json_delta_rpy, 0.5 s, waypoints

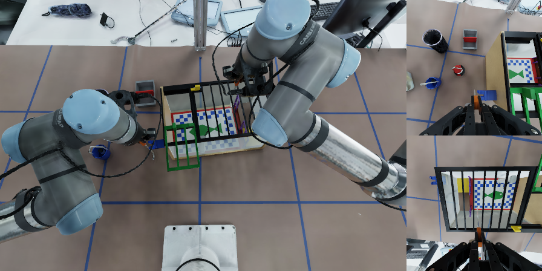R 576 -135 283, 31 4 -95, -12 99 0, 12. L 397 188 200, 17 2 -98, 12 -99 0, 12. Camera 186 -8 796, 35 -2 -94, -1 -100 1

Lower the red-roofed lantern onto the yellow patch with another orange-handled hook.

{"right": {"position": {"x": 0.1, "y": 0.1, "z": -0.2}, "grip": 0.00}, "left": {"position": {"x": -1.8, "y": 20.3, "z": 84.4}, "rotation": {"roll": 0.0, "pitch": -0.1, "yaw": 0.2}, "grip": 0.00}}
